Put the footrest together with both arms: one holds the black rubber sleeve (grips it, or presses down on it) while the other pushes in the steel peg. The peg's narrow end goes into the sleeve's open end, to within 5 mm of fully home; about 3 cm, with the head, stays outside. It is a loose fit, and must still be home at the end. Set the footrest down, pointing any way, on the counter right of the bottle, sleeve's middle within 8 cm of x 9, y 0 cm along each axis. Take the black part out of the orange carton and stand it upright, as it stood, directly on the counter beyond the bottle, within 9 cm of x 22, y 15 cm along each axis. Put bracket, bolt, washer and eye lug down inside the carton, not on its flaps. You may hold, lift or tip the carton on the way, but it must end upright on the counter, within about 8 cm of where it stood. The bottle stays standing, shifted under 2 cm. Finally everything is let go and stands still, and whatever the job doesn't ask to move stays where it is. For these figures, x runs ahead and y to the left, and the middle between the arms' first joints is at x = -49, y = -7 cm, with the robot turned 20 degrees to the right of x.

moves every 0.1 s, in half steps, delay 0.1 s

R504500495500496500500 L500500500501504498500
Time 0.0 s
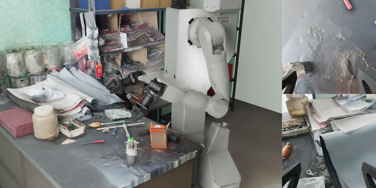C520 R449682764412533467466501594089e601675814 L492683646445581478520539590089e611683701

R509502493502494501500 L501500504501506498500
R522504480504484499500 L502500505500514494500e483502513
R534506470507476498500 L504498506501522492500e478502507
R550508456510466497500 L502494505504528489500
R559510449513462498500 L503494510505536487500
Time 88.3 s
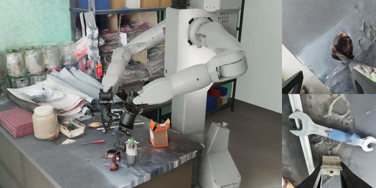C520 R452719693500600501517501401025e472637796 L477678583464593504505497600071e600596590

R502500501500500500476
R500500500500500500476
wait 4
R502492501
R500484500
R502464501
R503448499
R512428491
R521418482
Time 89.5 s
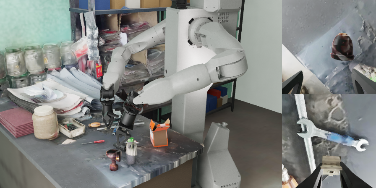C520 R454712693500600502517502402025e471635796 L477678583464593504505497600071e600596590

R557426465498498499490
R582438455498494499490
R611440440498492499490
R624438432498492499490
R630436428498492499490
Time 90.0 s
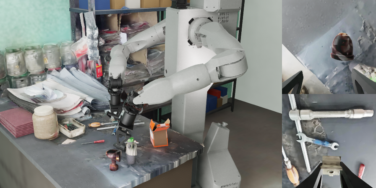C520 R473695683499600501519501402025e469632790 L477678583464593504505497600071e600596590

R631436430498492499490
R629434432498492499490e495466413
R627434431498492499490e494454404
R616440431499494502490
R611448429
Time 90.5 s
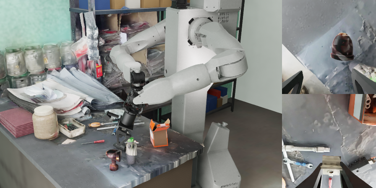C520 R502681667500600501523501403025e471629771 L477678583464593504505497600071e600596590

R605476444e519478413
R595494454e519476424
R568504465
R542502466
R521516482
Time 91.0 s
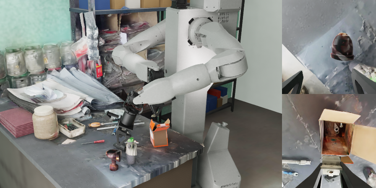C520 R523679657500600501525501403025e475626755 L477678583464593504505497600071e600596590

R512524491e504496489
R503522497e499494496
R500516500
R495502496
R497498497
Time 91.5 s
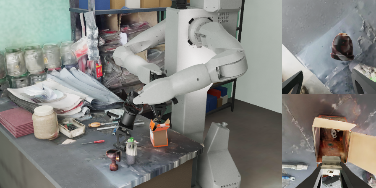C520 R525684656500600502525502403025e476626752 L477678583464593504505497600071e600596590

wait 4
R498504499498498499490
R498512499
R501530503500496500490
R501544504
R500564506502496501490
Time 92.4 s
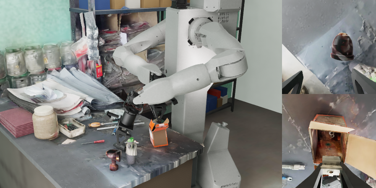C520 R524687655499600500527500404025e477628753 L477678583464593504505497600071e600596590

R504578506
R503576503e533562514
R503570503e538568518
R511560506
R511552510
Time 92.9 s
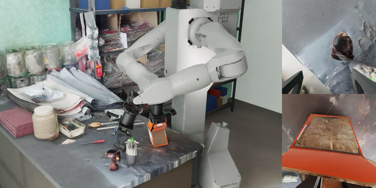C520 R524703656499600500528500404025e482637755 L477678583464593504505497600071e600596590

R503534503
R498522499e526538511
R498514499e527540514
R509518505
R512520515
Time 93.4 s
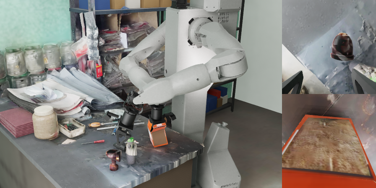C520 R525708655499600499528499404025e486643756 L477678583464593504505497600071e600596590

R502508507
hold
hold
hold
R497500501500498500514
R497500501500498500508
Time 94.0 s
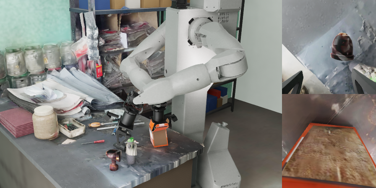C520 R525709656500600500529500404025e487645757 L477678583464593504505497600071e600596590

R500500500500500500507
hold
hold
hold
R500492500500500500496
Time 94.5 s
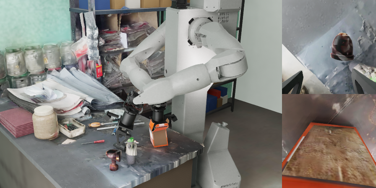C520 R525709656500600500529500404030e487645757 L477678583464593504505497600071e600596590

R500484500
R500464500
R500446500e492490499
R501422498e484480496
R501408498
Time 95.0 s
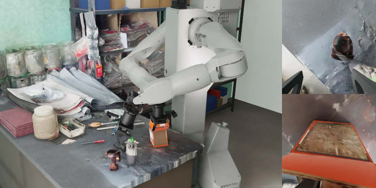C520 R525702656500600501529501404026e486643757 L477678583464593504505497600071e600596590

R500410500
R499414497
R500436500e466442483
R504452501e466436483
R496462499
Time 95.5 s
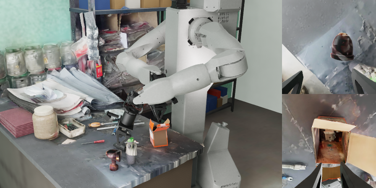C520 R525683657501600502528502404026e480634755 L477678583464593504505497600071e600596590

R496466494
R503482497e484464490
R506494502e484464490
R503494499
R496488492
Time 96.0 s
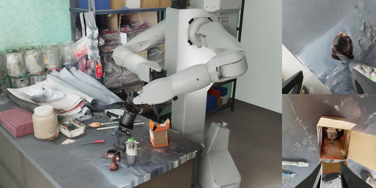C520 R524678657500600502528501404026e476626753 L477678583464593504505497600071e600596590

R505498498
R506502500
R504500499
R505500498
R507500498
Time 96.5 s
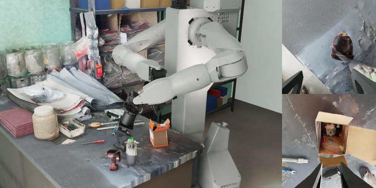C520 R524677656500600501528501404026e475624753 L477678583464593504505497600071e600596590

R504500499
R504500499
hold
R504500499
hold
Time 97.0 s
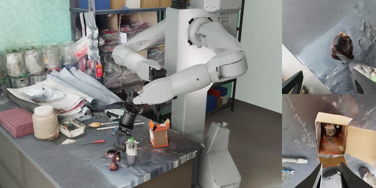C520 R524677656500600501528501404026e475624753 L477678583464593504505497600071e600596590

hold
hold
hold
hold
hold
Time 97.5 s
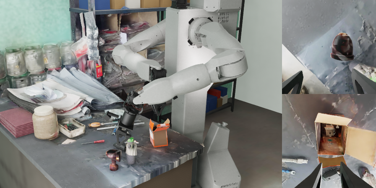C520 R524677656500600501528501404026e475624753 L477678583464593504505497600071e600596590

done
